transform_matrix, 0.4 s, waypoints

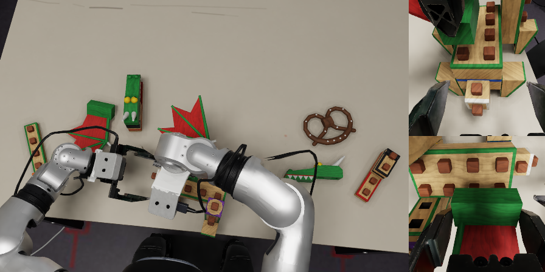R 269 25 153, 9 -2 -100, 20 98 0, 62. L 251 98 108, -5 -89 -45, -99 11 -11, 77. Camera 99 -30 919, 30 3 -95, 9 -100 0
right matrix: -0.976 0.197 0.092 0.269 0.195 0.980 -0.022 0.025 -0.094 -0.003 -0.996 0.153; gripper: 0.062
left matrix: -0.143 -0.988 -0.052 0.251 -0.435 0.110 -0.894 0.098 0.889 -0.105 -0.446 0.108; gripper: 0.077

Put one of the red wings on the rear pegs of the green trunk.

right matrix: -0.979 0.163 0.119 0.271 0.159 0.987 -0.037 0.028 -0.123 -0.017 -0.992 0.142; gripper: 0.020
left matrix: -0.137 -0.989 -0.050 0.250 -0.454 0.108 -0.885 0.104 0.881 -0.099 -0.464 0.101
